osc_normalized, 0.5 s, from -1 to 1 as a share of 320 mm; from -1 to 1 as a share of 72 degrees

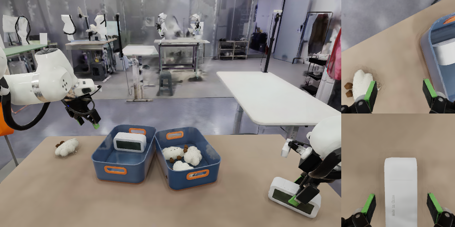R 395 -409 47, 21 27 -94, 80 -61 0, 83. L 704 323 131, 31 -13 -94, -41 -91 -1, 75. Camera -83 -17 554, 91 -1 -42, -1 -100 0

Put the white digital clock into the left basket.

[0.000, 0.000, 0.000, 0.000, 0.000, 0.000, -0.99, 0.089, 0.309, -0.114, -0.002, -0.003, -0.026, -0.79]
